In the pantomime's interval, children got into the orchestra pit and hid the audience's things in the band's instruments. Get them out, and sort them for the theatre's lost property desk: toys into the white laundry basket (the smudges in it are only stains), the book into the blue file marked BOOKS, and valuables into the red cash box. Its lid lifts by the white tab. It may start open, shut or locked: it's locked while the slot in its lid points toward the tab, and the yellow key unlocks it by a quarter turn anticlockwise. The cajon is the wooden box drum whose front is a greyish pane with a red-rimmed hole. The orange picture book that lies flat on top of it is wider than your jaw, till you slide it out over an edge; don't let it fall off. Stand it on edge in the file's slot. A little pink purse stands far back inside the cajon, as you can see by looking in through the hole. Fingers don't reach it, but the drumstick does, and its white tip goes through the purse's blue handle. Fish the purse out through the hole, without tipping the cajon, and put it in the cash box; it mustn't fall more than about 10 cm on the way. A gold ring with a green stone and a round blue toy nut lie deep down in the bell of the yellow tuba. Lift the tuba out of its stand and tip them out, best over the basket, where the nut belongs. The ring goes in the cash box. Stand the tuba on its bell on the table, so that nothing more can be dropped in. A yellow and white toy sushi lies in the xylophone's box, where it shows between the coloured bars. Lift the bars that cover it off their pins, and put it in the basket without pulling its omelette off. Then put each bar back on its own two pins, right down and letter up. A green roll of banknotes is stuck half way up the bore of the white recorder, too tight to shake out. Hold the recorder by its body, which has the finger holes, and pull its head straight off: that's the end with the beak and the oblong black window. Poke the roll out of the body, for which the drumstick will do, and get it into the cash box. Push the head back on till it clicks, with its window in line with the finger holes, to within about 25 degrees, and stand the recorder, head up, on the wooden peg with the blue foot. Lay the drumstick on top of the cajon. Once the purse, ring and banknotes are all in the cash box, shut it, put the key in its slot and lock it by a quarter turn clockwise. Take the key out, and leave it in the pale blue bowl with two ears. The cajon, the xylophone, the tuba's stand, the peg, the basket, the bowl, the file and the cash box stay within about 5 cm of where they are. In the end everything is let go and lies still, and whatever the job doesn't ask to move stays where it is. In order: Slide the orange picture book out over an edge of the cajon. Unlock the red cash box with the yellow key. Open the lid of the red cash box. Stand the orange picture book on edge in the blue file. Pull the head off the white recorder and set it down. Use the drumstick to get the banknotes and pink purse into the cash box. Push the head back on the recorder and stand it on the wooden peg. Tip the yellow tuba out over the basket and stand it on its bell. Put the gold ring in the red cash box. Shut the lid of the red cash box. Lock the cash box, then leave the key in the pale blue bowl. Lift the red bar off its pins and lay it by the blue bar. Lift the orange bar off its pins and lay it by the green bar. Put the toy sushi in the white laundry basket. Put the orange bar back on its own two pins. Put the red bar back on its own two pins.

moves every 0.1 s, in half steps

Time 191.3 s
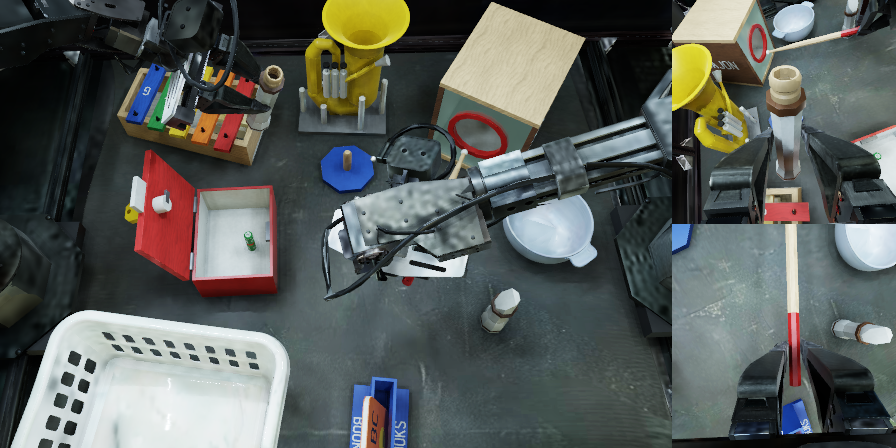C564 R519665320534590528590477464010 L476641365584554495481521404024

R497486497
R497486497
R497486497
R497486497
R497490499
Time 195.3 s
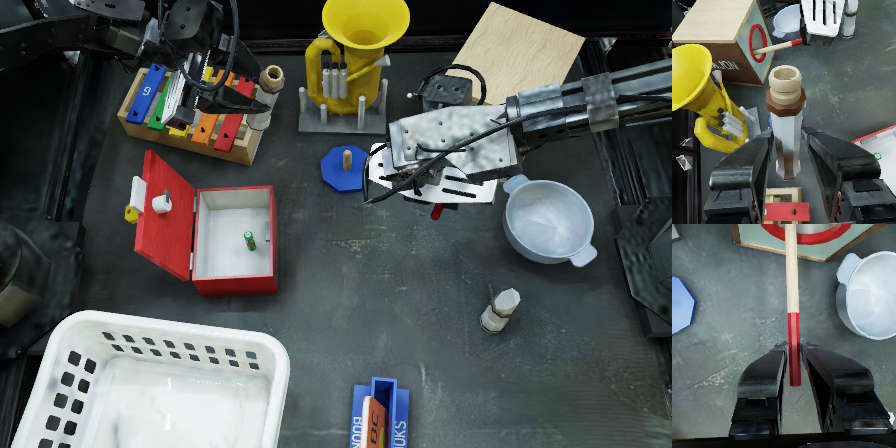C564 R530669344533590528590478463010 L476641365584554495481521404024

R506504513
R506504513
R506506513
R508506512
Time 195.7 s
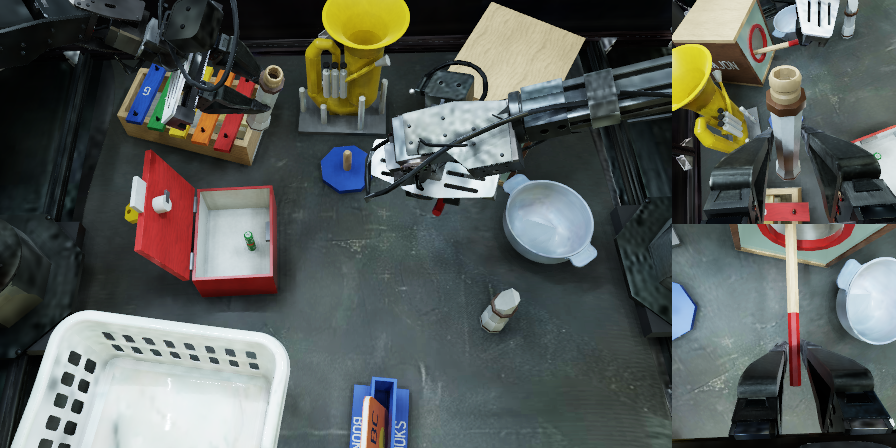C564 R531669345533590528590478463010 L476641365584554495481521404024

R507504515
R505504511
R503504507
R502502505
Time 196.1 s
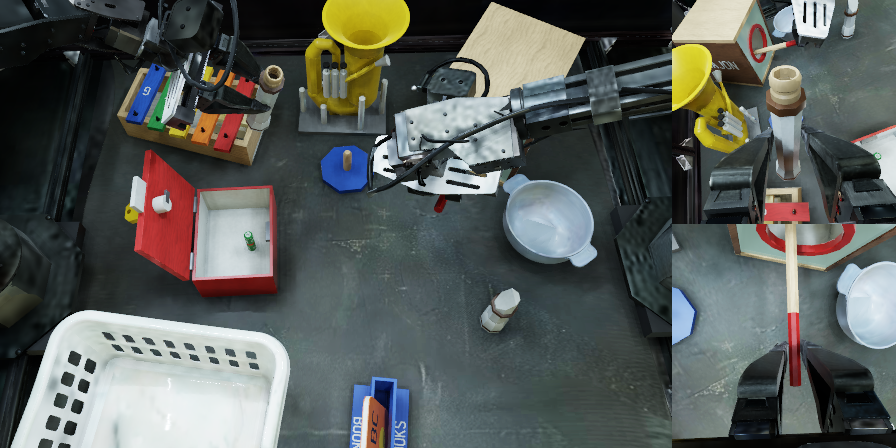C564 R531669347533590528590478463010 L476641365584554495481521404024

R502502504
R502502504
R502502504
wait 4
R501504502
R503504503
R502504505499498498491
R503506507
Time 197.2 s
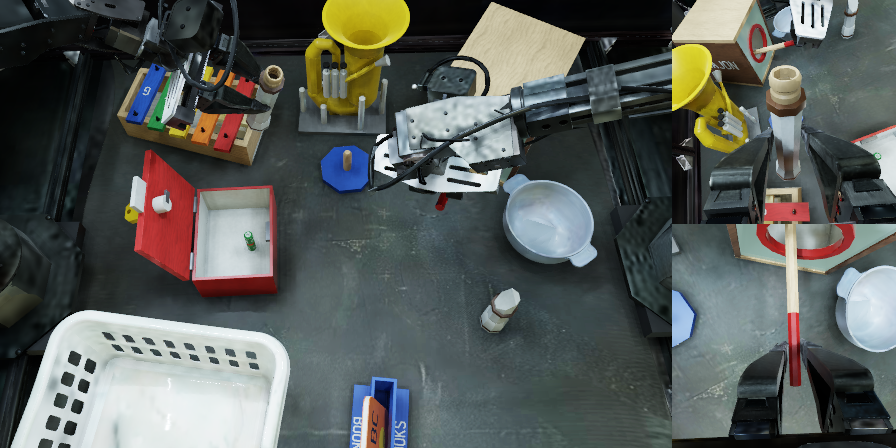C564 R532669347534590528590477464010 L476641365584554495481521404024

R505506511497500499491
R505506511
R505504511
R504506509
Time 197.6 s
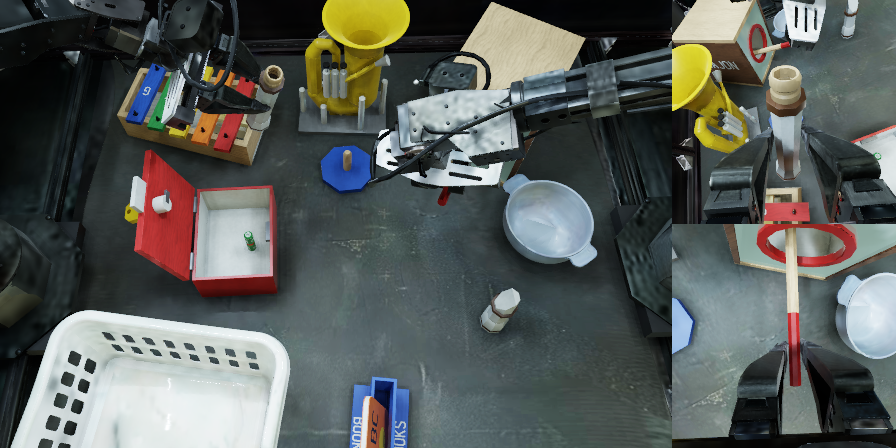C564 R533670350534590528590476464010 L476641365584554495481521404024

R503502507
R503502507
R503502507
R503500507
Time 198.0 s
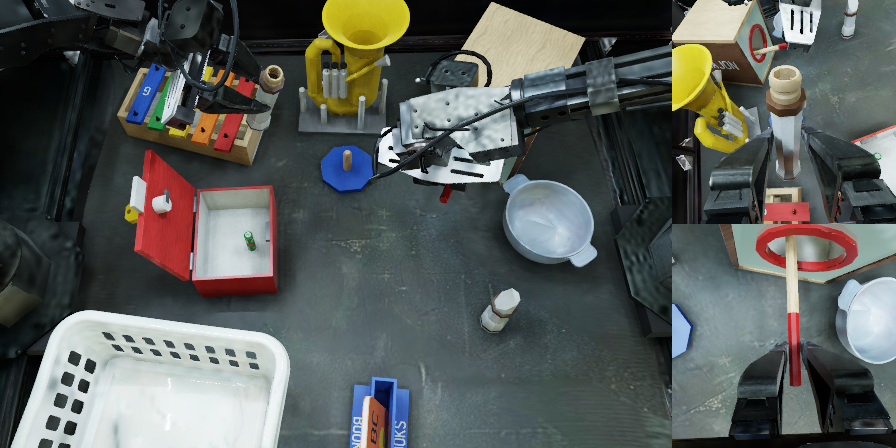C564 R534671351535590527590476464010 L476641365584554495481521404024

R503500507
R501498508
R502498510
R501496508
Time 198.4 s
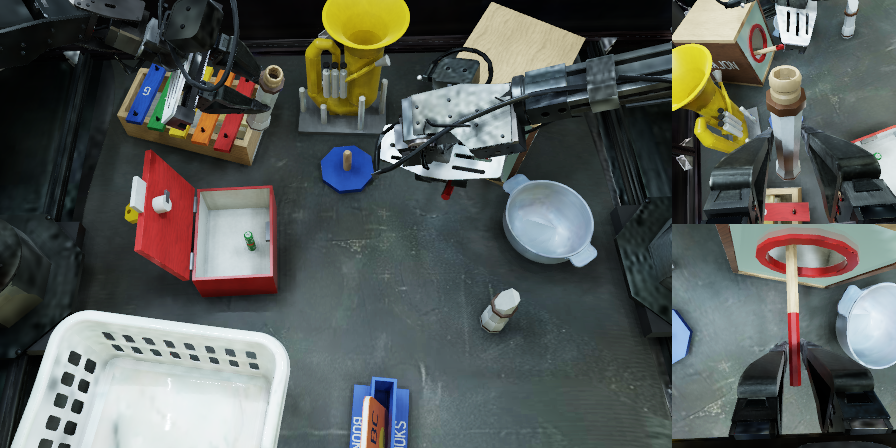C564 R535672353535590527590476464010 L476641365584554495481521404024

R501498506
R501498506
R501498508
R502498505
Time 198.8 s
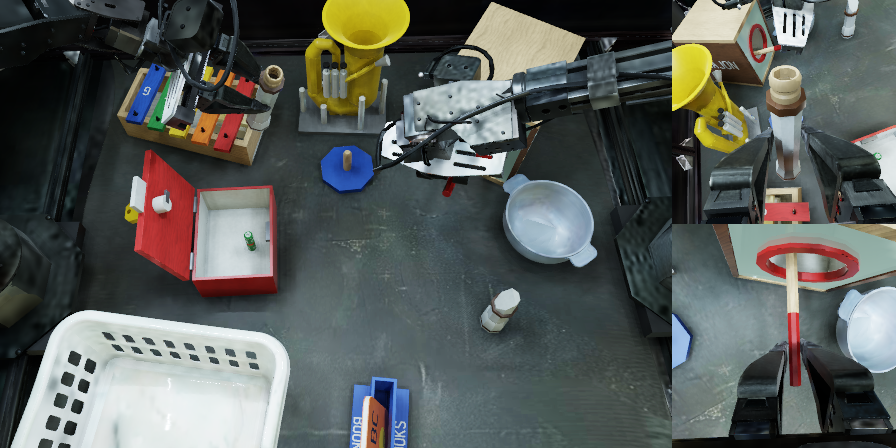C564 R535672354535590527590476464010 L476641365584554495481521404024

R502498505
R501496506
R501496508
R501498506
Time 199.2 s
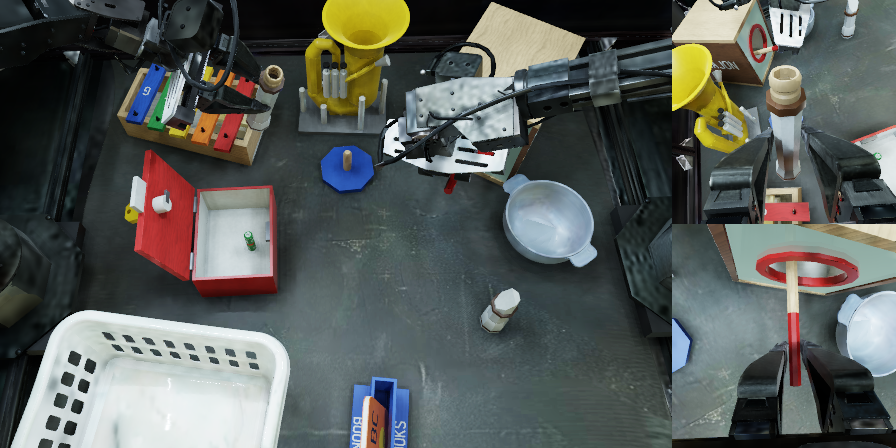C564 R536672355535590527590476464010 L476641365584554495481521404024

R499496503
hold
hold
R497496499
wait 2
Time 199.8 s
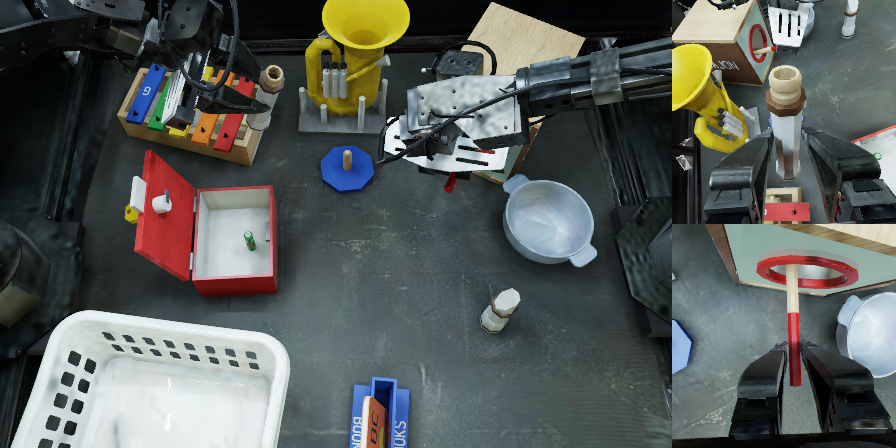C564 R536672355535590527590476464010 L476641365584554495481521404024

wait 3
R500496500
R499492498
R499484498
R500478500
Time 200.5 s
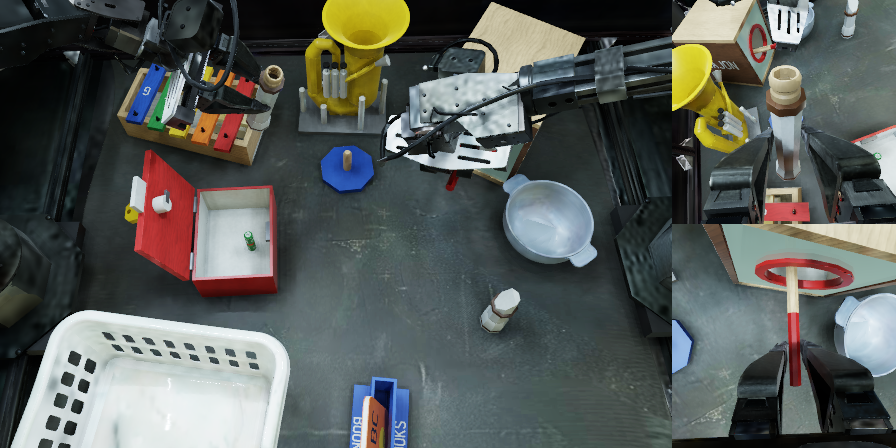C564 R536670355535590527590476464010 L476641365584554495481521404024

R497474499
R494468501
R492470497
R492472497
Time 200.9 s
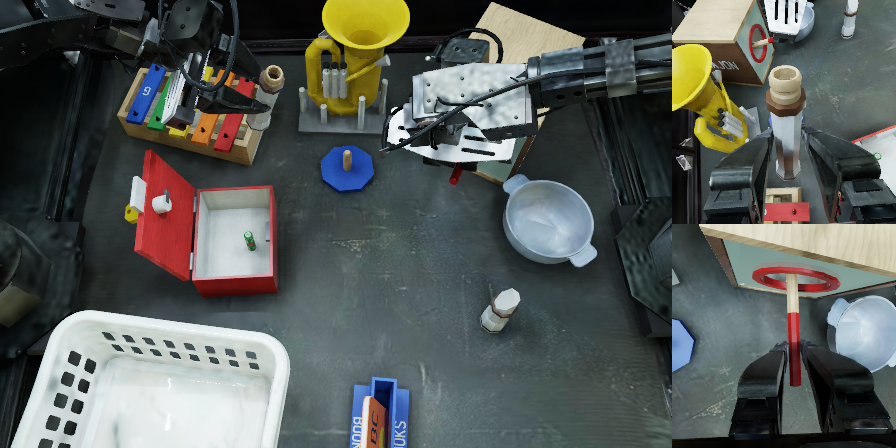C564 R537666355535590527590476464010 L476641365584554495481521404024

R487478486501500502491
R484482474503500501491
R485488476
R483492472503500501491
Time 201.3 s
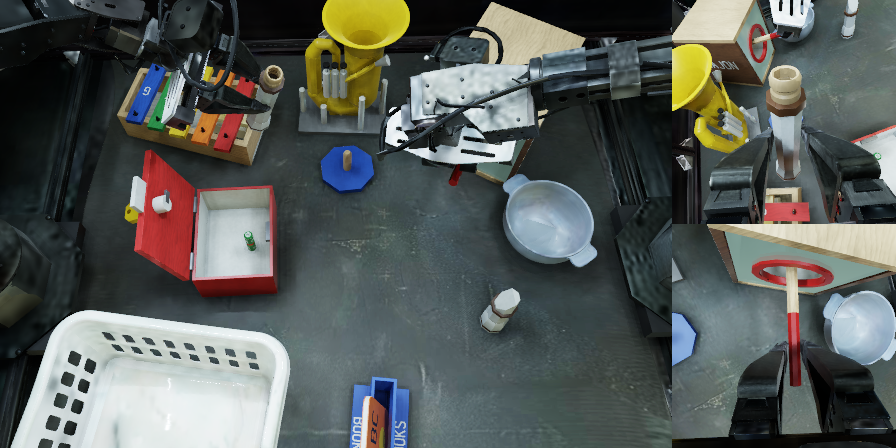C564 R536664353535589528590476464010 L476641365584554495481521404024

R482496471504500500491
R484498470
R484500468505500498491
R484502468505500496491
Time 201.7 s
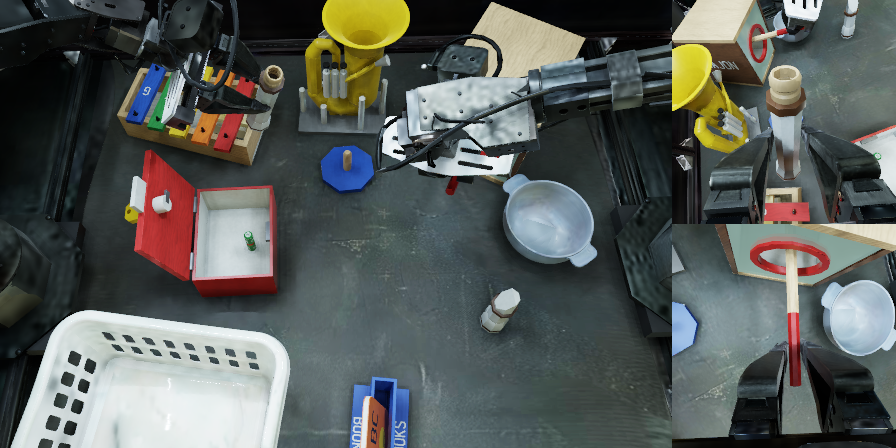C564 R534662349535588530590477463010 L476641365584554495481521404024

R484504470
R484506468505500498491
R484504468505500498491
R484504470
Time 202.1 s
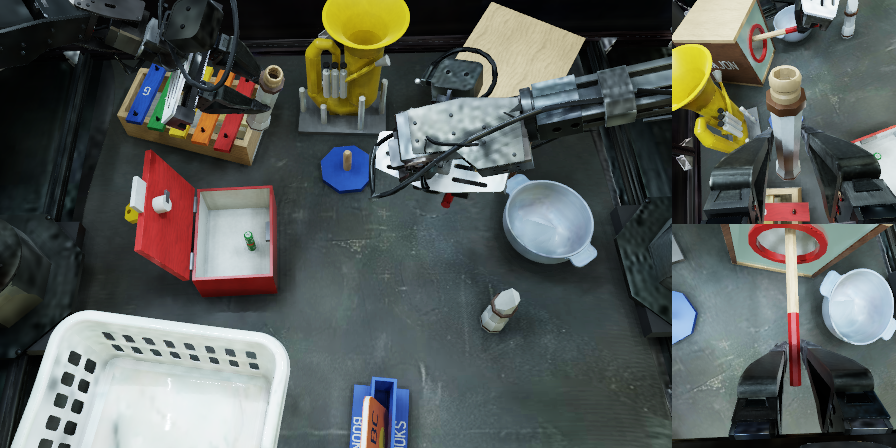C564 R532662344536587533590477462010 L476641365584554495481521404024

R484504470505500496491
R485504467505500496491
R486504469
R485504467505500498491
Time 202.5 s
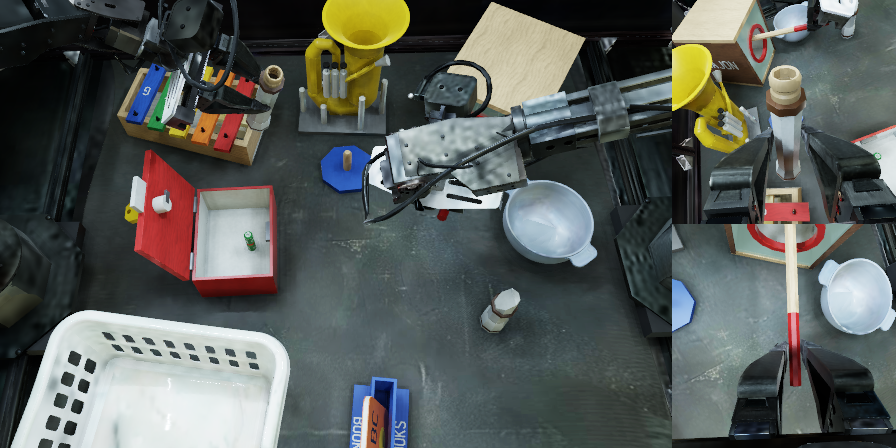C564 R531662340537586534589476462010 L476641365584554495481521404024

R485504465505500498491
R485504467
R484504470
R484506468503500497491
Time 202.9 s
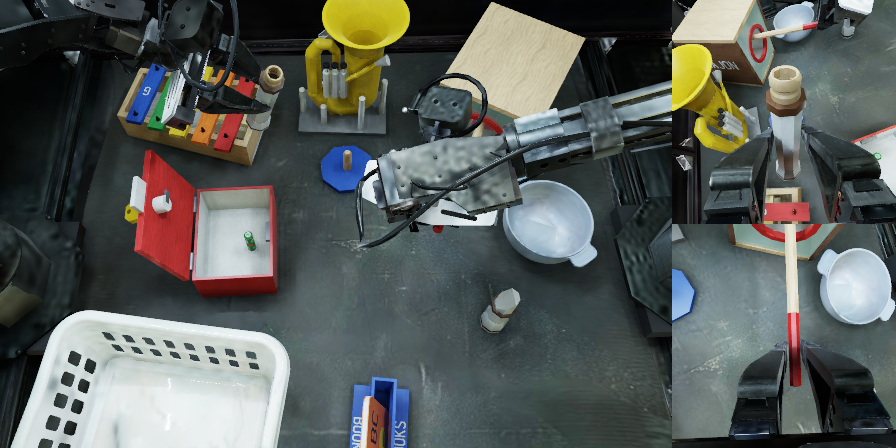C564 R529662336538585536589477462010 L476641365584554495481521404024

R483506466
R484506463
R484506463
R484508463504500498491
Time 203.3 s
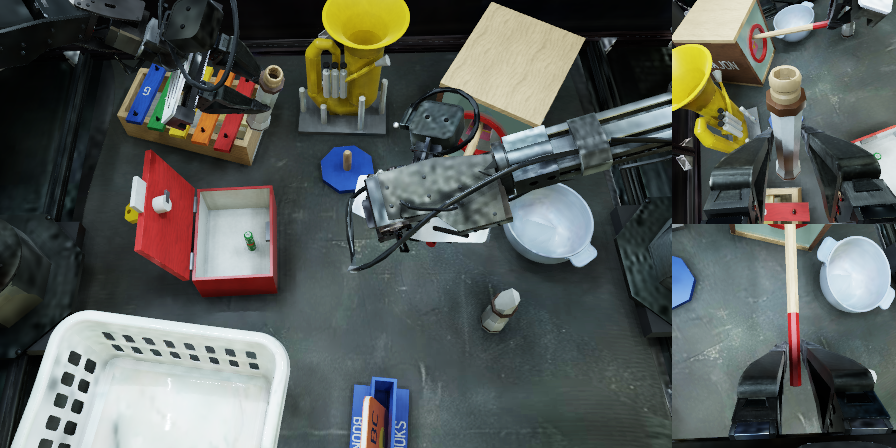C564 R526662331539585537589476461010 L476641365584554495481521404024

R486506473
R489506474
R488506477
R489506474
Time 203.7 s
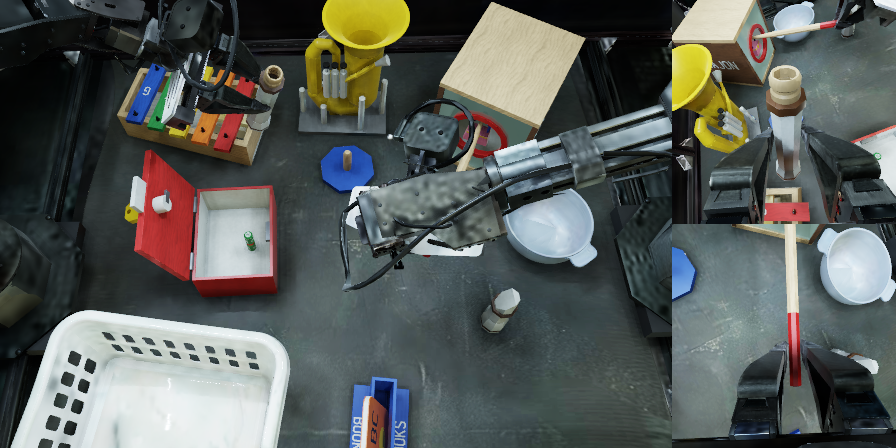C564 R525662328539584538589477461010 L476641365584554495481521404024

R489506474
R489506474
R489504474
R490504478
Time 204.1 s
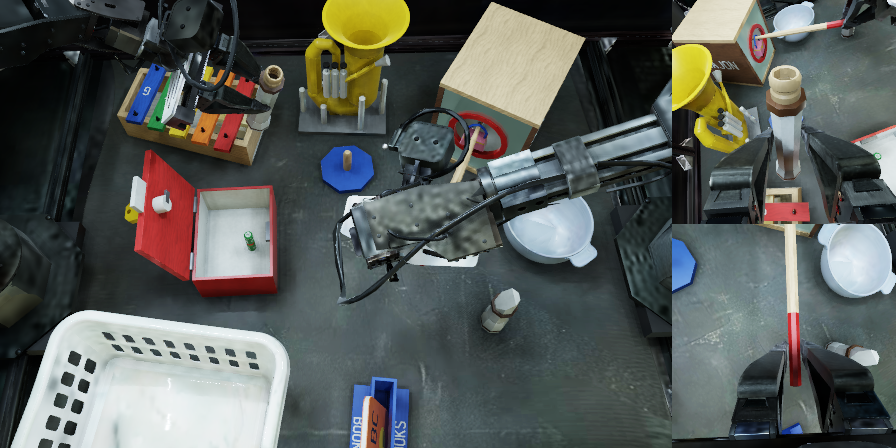C564 R524662325539584538589477461010 L476641365584554495481521404024

R490506478501500497491
R491506480
R494506481
R493506479
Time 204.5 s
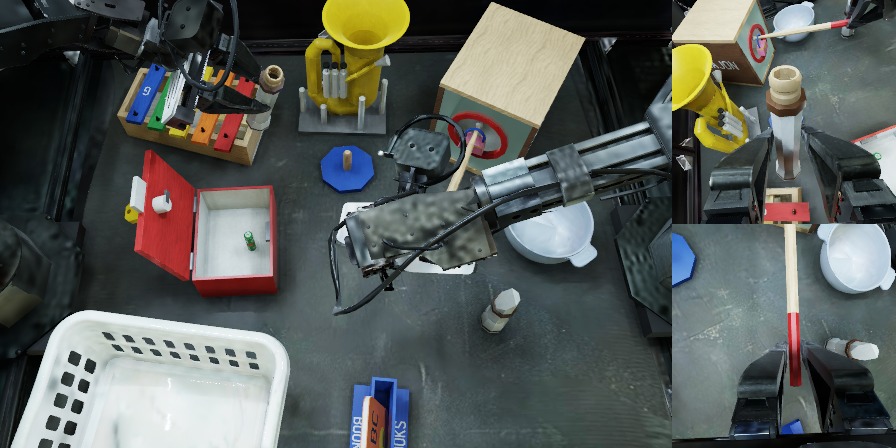C564 R523662324539584538589476461010 L476641365584554495481521404024

R493506479
R492506482
R492504482
R494506483504500498491
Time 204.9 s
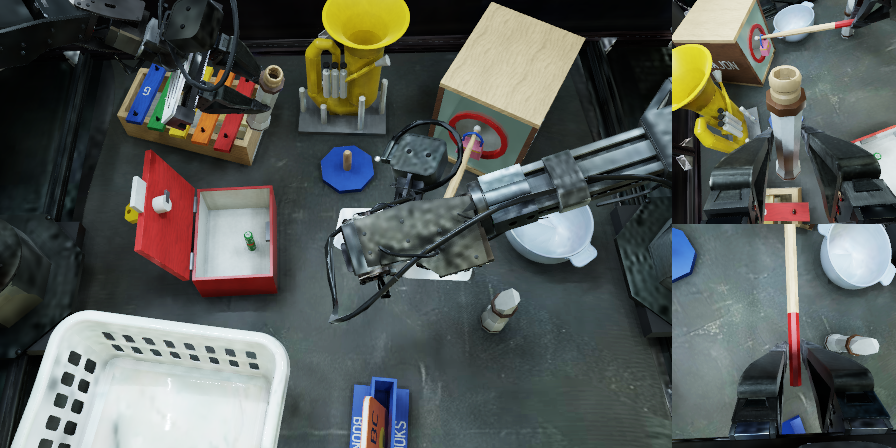C564 R522662322539584538589476461010 L476641365584554495481521404024

R494506481
R494504481
R492504482
R493504484
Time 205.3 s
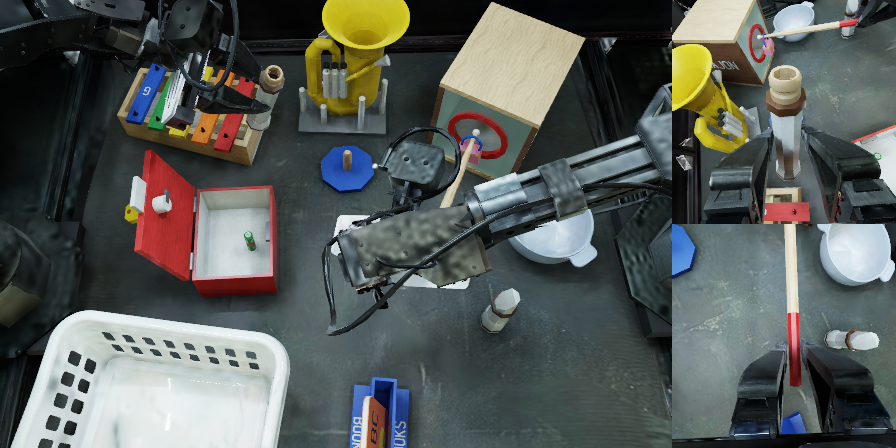C564 R521662320539583539589476461010 L476641365584554495481521404024

R493506485
R496504486
R498504490
R498506490
R498504490
R498504490
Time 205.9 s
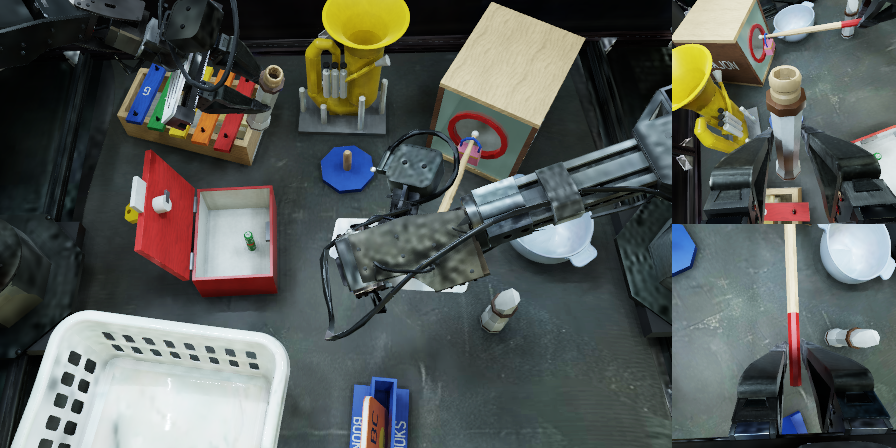C564 R521662319539583540589476461010 L476641365584554496481521404024

R497502493
R498504496
hold
hold
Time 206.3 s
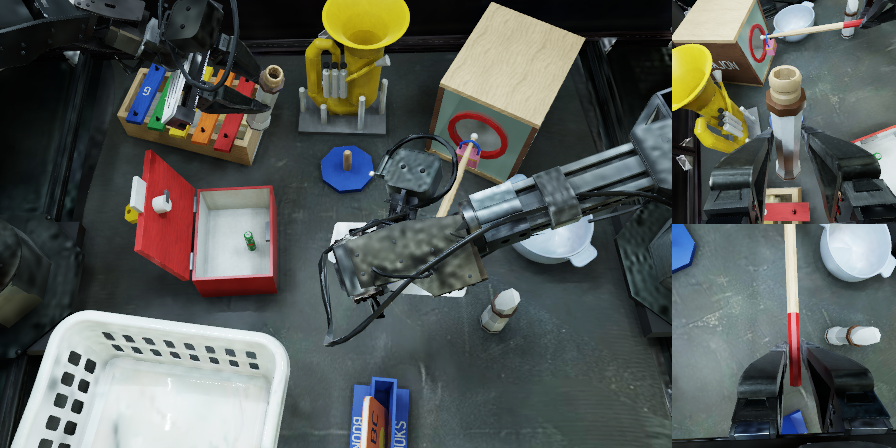C564 R521663319540583540589476461010 L476641365584554496481521404024

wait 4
R496498491
R492498482
R485496476498498501491
R480494474497494503491
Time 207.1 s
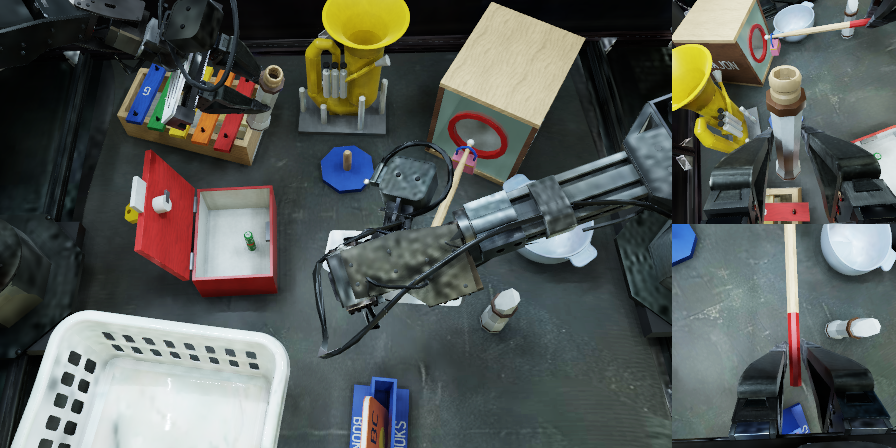C564 R519662316539583540589476461010 L476641365584554495481521404024

R479492477495492504491
R486494484497494503491
R483492490495492504491
R477488493494488507491
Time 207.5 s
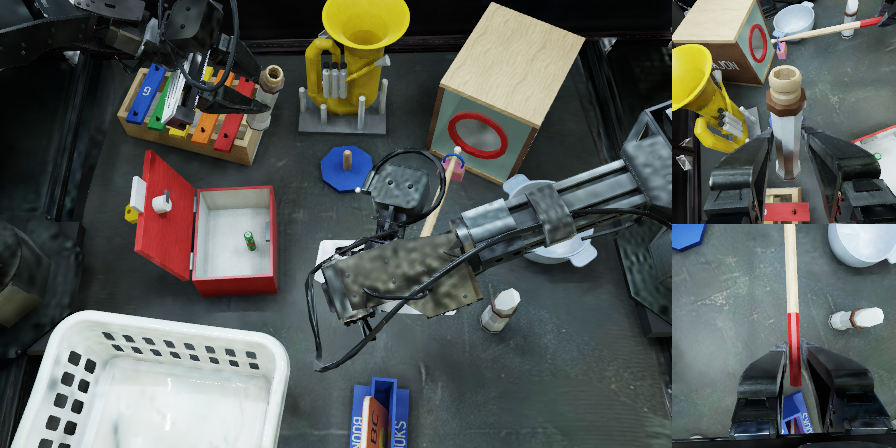C564 R516661313535585539591478465010 L476641365584554495481521404024

R470486492493484510491
R474486492493486510491
R472484491493486510491
R471482493494486511491
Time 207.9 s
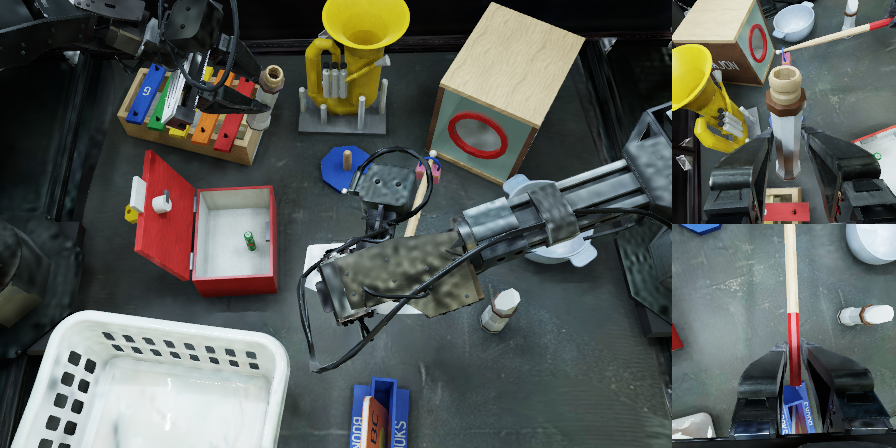C564 R511660311528588538595481473010 L476641365584554495481521404024

R468478492494484511491
R473480493494486511491
R471478493494486511491
R468476492494486511491
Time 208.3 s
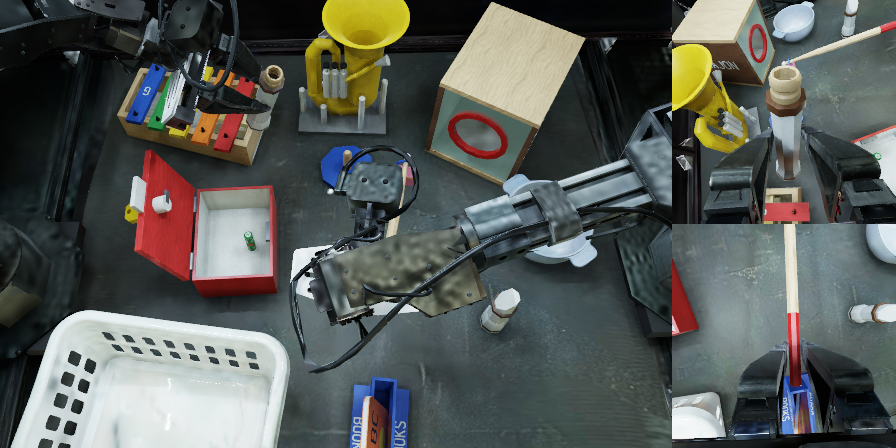C564 R507657309521591537597485481010 L476641365584554495481521404024

R468474492494484511491
R470476492494486511491
R461470491493482514491
R450464487491476519491
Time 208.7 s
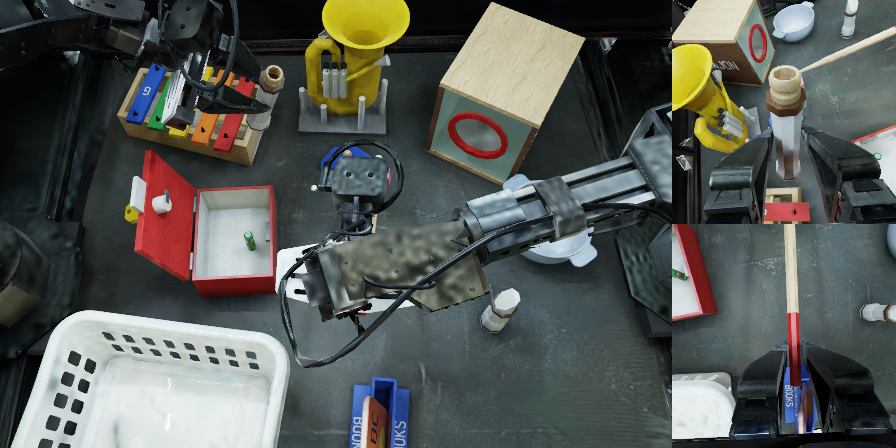C564 R501654307512593535599491491010 L476641365584554495481521404024

R445464485489474520491
R443460484488472523491
R443460484488472523491
R443458484490474522491
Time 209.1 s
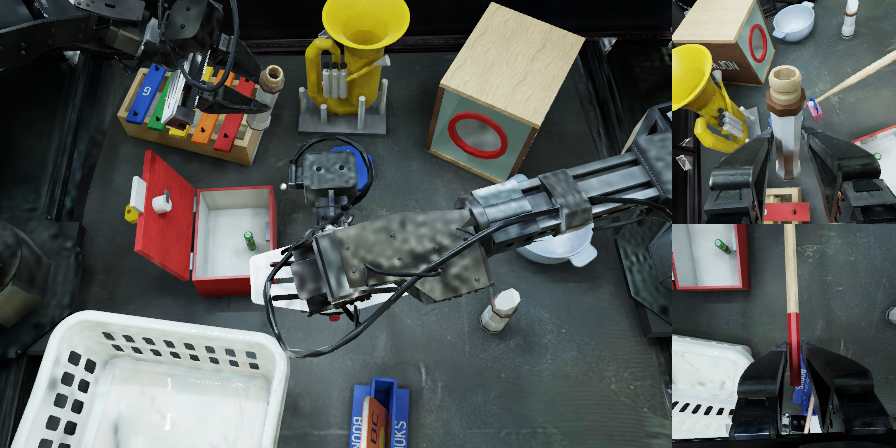C564 R492648304496596529600502508010 L476641365584554495481521404024

R443456486490474522491
R442458488490474522491
R444460488489474520491
R443460490490474522491
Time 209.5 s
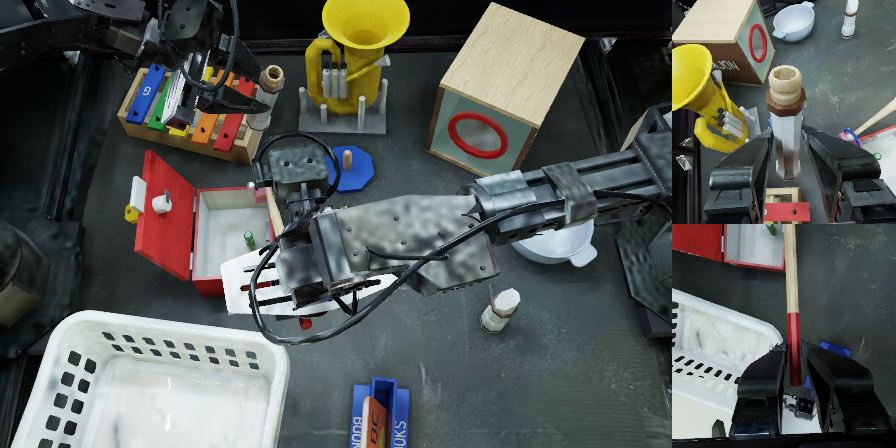C564 R484642299481596521596514524010 L476641365584554495481521404024

R445458494490474522491
R447460495490476522491
R462474504492486517491
R477492508495494509491
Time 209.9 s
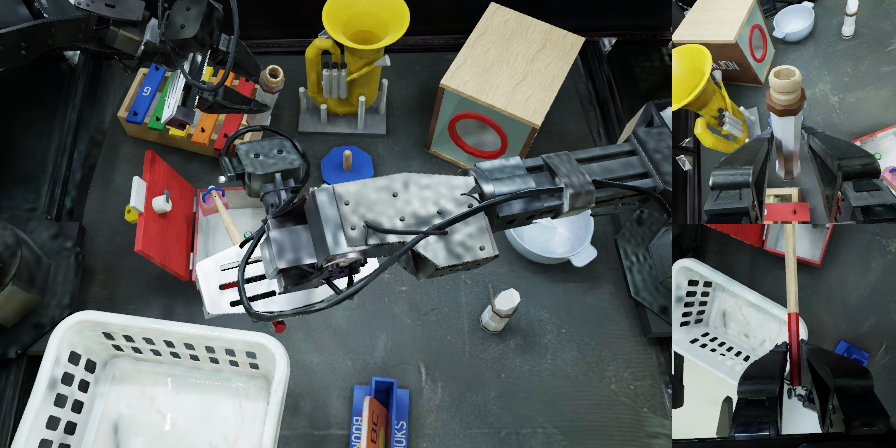C564 R477638296471595513591523534010 L476641365584554495481521404024

R490500511
R492504512
R493506514
R495508513
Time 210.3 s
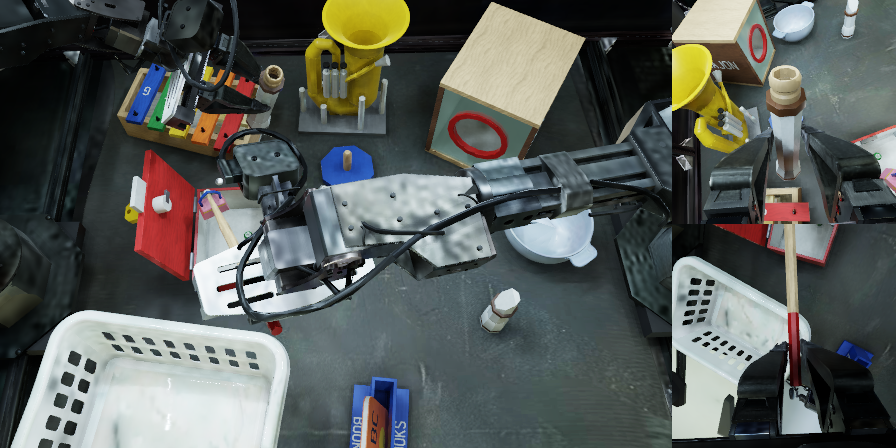C564 R476639296469594512591525534010 L476641365584554495481521404024

R498510514
R498510514
R496506515
R496502515
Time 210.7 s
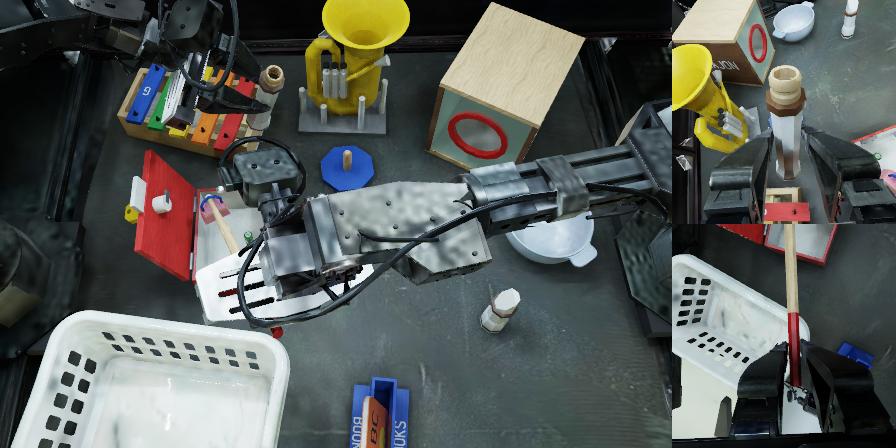C564 R476641296470595512591524535010 L476641365584554495481521404024

R497502517
R498502514
R498502514
R496494515
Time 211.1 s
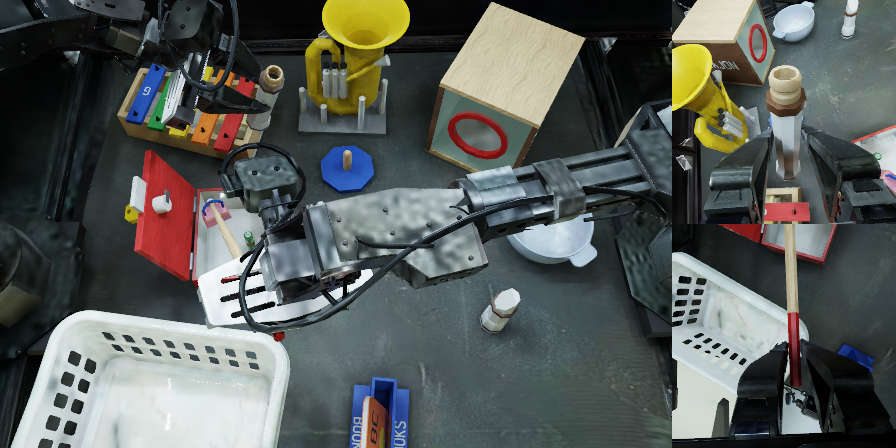C564 R477644296470595512591524535010 L476641365584554495481521404024

R496488515
R496488515
R496486515
R498488514
R498488514
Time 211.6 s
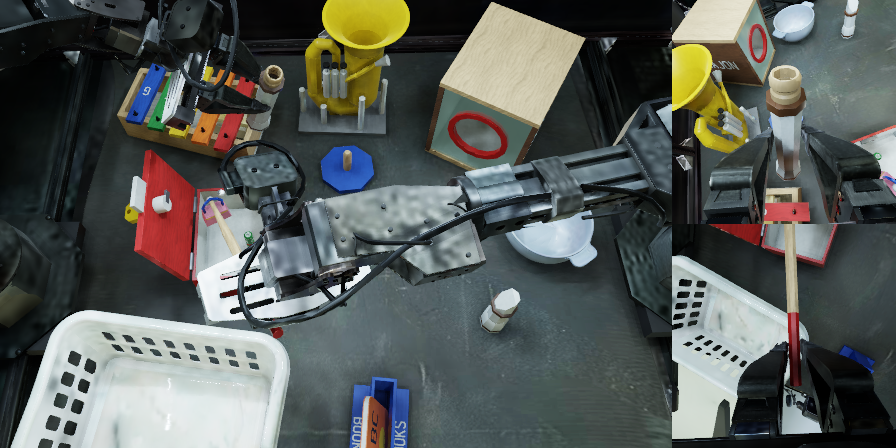C564 R476644297470595512591524534010 L476641365584554495481521404024

R499486507
R499488503
R500492500
R500494500
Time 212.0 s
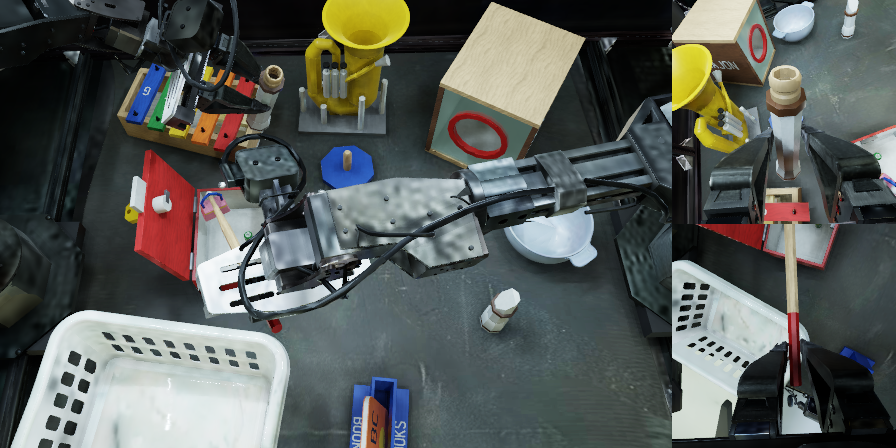C564 R476643298469594512591525534010 L476641365584554495481521404024

R500496500
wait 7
R500502500
R499504503495500498491
R498506505492500497491
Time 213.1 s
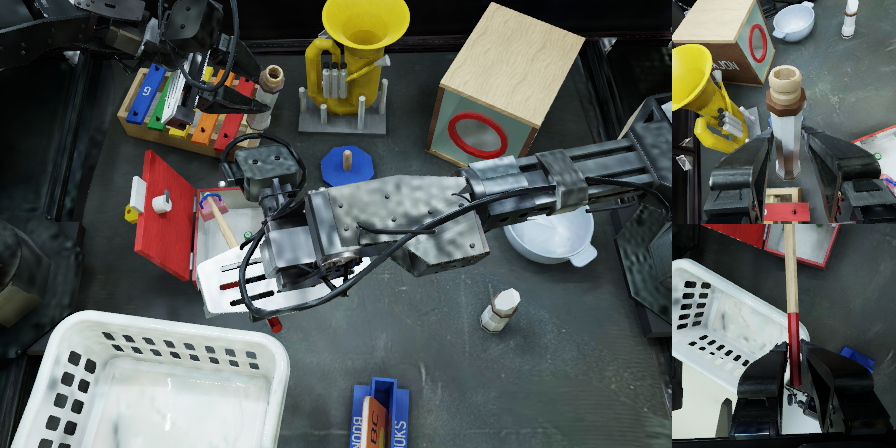C564 R476643298469595511590525534010 L476641365584554495481521404024

R498510510489500494491
R496512511488502492491
R495514509486502493491
R492520508488502492491
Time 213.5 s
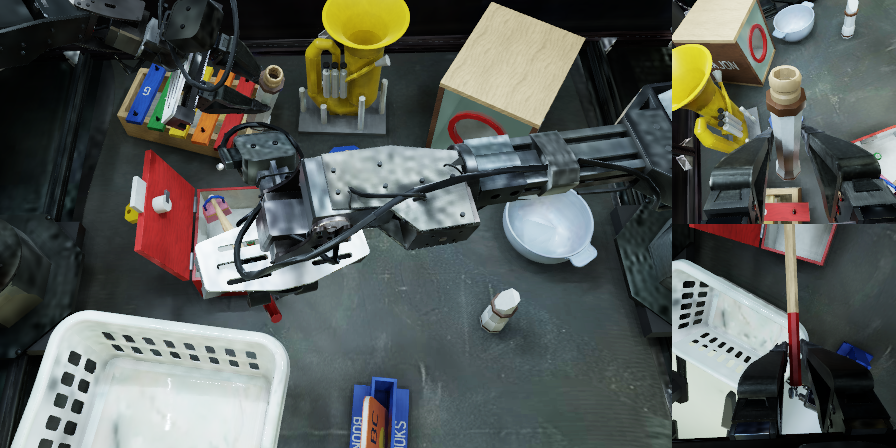C564 R476642300471596504591526532010 L476641365584554495481521404024

R492528506488500492491
R492532506490502491491
R493530503490502491491
R493532503490502493491
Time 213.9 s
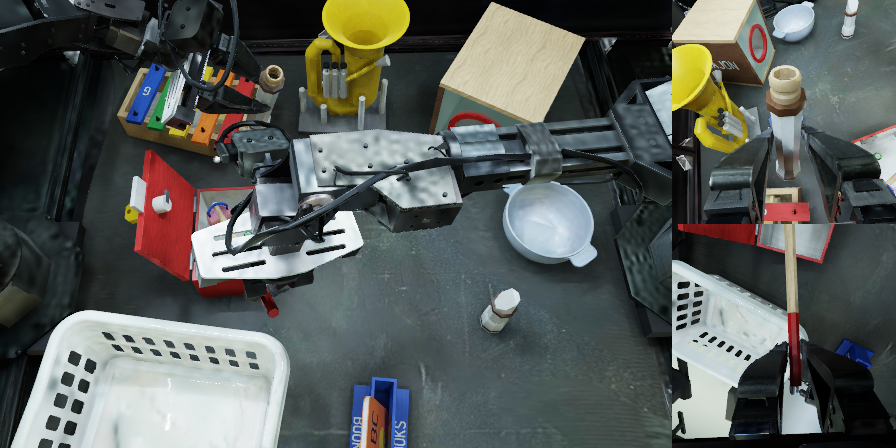C564 R475644301474597499592525530010 L476641365584554495481521404024

R495534502492500492491
R495532502493500494491
R496536500495500494491
R497536499498500495491
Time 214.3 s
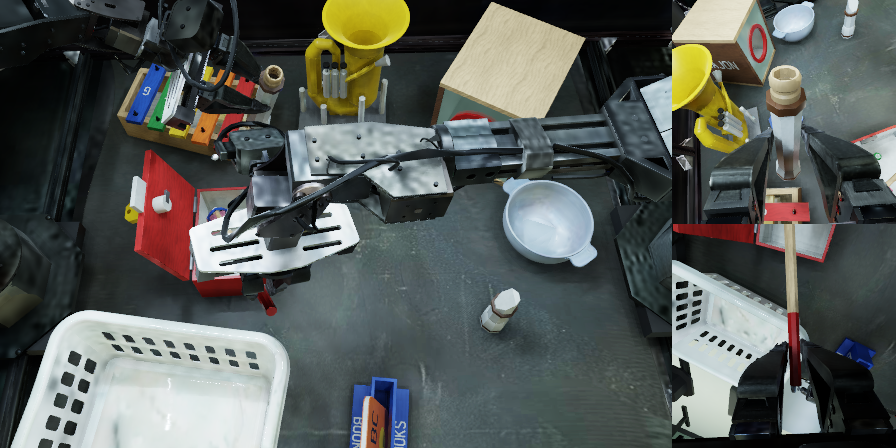C564 R475645302475597496592525529010 L476641365584554495481521404024

R498538501
R498536501
R500538500498500495491
R500538500498500495491
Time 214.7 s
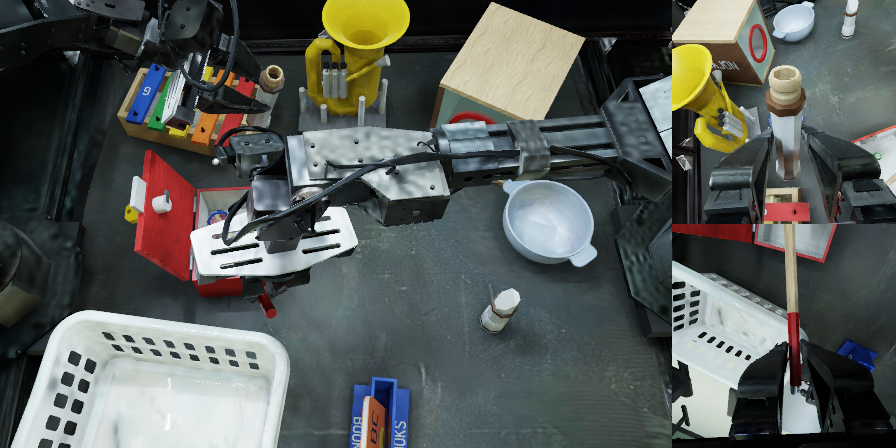C564 R474647302475597495592526529010 L476641365584554495481521404024

R500538500499500494491
R500536500499502494491
R500536500
R500538500
